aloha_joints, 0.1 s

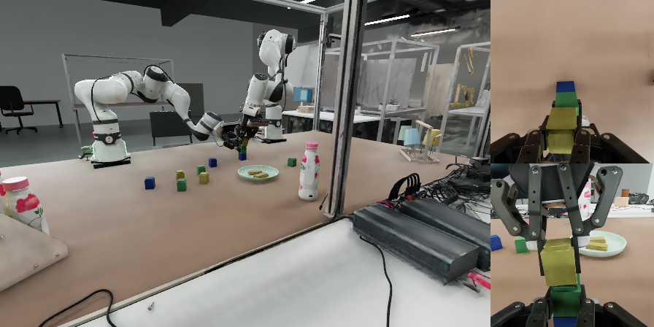R joints -47 -77 121 -103 -24 144 123, 296 83 56, 96 1 -29, 1 -100 0, 32. L joints -32 21 -18 -122 -14 132 -39, 305 88 100, -31 -8 -95, 3 -100 8, 32. Camera 1441 -610 386, -81 51 -29, 53 85 0
[-0.559, 0.365, -0.306, -2.126, -0.238, 2.302, -0.682, 0.36, -0.816, -1.342, 2.114, -1.804, -0.422, 2.521, 2.146, 0.36]

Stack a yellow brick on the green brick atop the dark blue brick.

[-0.552, 0.370, -0.313, -2.136, -0.264, 2.295, -0.671, 0.00, -0.822, -1.345, 2.119, -1.797, -0.420, 2.523, 2.146, 0.00]
